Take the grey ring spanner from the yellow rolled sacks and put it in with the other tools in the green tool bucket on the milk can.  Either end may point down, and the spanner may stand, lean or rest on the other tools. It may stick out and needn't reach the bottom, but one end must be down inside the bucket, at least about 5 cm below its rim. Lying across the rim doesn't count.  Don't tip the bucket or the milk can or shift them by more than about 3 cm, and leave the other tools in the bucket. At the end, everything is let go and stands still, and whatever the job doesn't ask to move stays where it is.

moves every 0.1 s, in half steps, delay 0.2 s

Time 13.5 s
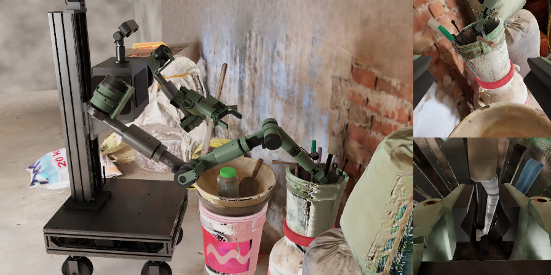C521 R609673601566571525527509404019e486653579 L532644677567527431427535442073e492671792

R493494497
R489488496
R475474489500500500509
R464462485500500500509
R453446479500500500520
R442434477500500500515
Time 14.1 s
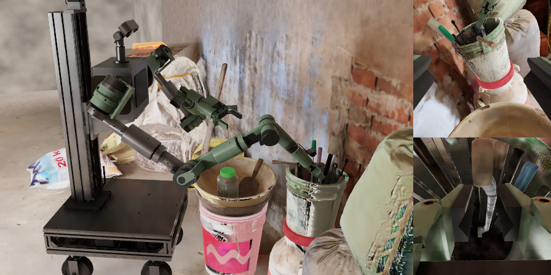C521 R605668600566571526528509404023e485653577 L532644677567527431427535442073e492671792

R440426473500502500529
R440420473500500500522
R451432477500500500527
R460444482500500500516
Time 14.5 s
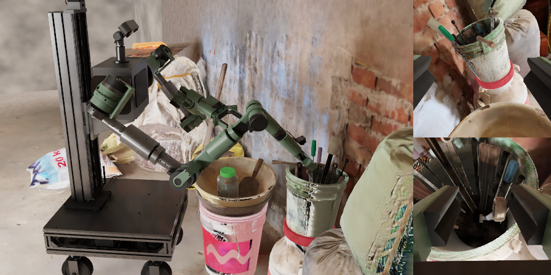C521 R592654595566571526527509404050e485652572 L532644677567527431427535442073e492671792

R473464489500500500514
R484478493500500500507
R493490495500500498505
hold
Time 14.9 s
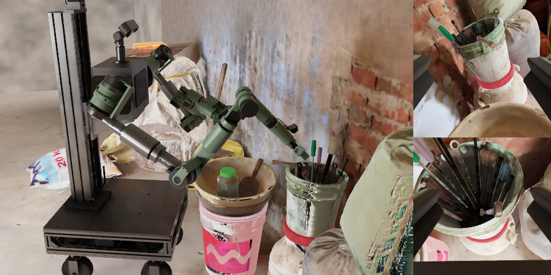C521 R585643592566571526527509404071e486648568 L532644677567527431427535442073e492671792

hold
hold
hold
hold
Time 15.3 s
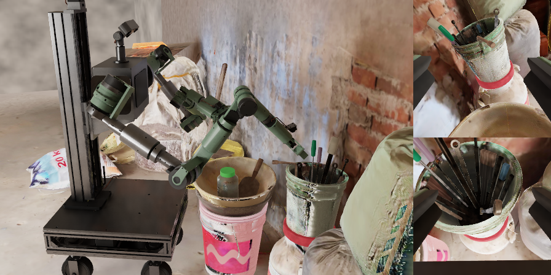C521 R584643591566570526528509404073e486648568 L532644677567527431427535442073e492671792

hold
hold
hold
hold
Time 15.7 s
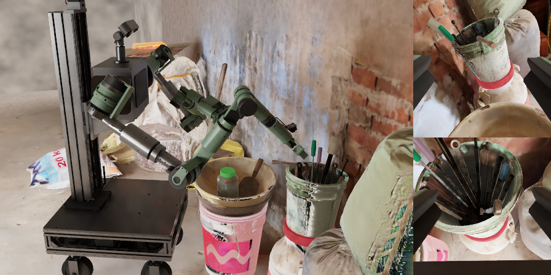C521 R584643591566570526528509404073e486648568 L532644677567527431427535442073e492671792

hold
hold
hold
hold
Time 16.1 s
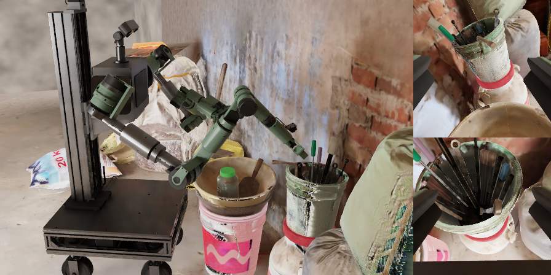C521 R584643591566570526528509404073e486648568 L532644677567527431427535442073e492671792

hold
hold
hold
hold
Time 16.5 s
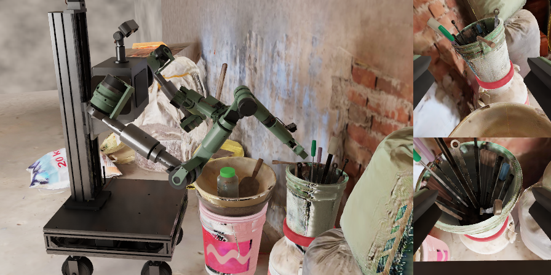C521 R584643591566570526528509404073e486648568 L532644677567527431427535442073e492671792

done
